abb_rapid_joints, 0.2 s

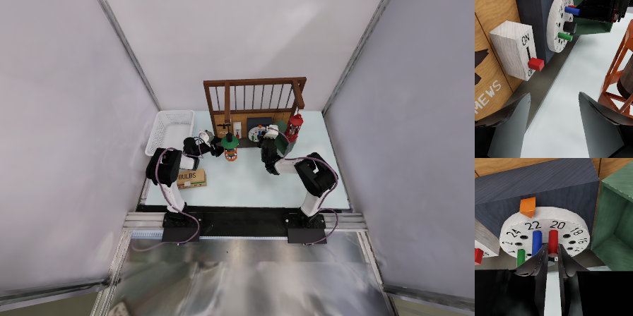R joints 35 102 44 50 35 13, 437 -112 154, 99 -1 -10, -3 -99 -16, 10. L joints -9 108 39 69 54 1, 391 106 141, 45 -89 1, -89 -45 -1, 60. Camera -180 7 961, 50 2 -86, 1 -100 -2
T_ROB_R: MoveAbsJ [34.8,101.8,44.3,50.3,34.9,13.4], vmax, fine, tool0;
T_ROB_R: g_MoveTo 10.5;
T_ROB_L: MoveAbsJ [-9.4,108.1,38.8,68.9,54.3,0.9], vmax, fine, tool0;
T_ROB_L: g_MoveTo 59.9;

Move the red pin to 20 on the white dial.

T_ROB_R: MoveAbsJ [34.8,101.9,44.3,50.5,34.8,13.4], vmax, fine, tool0;
T_ROB_R: g_MoveTo 25.6;
T_ROB_L: g_MoveTo 60.0;
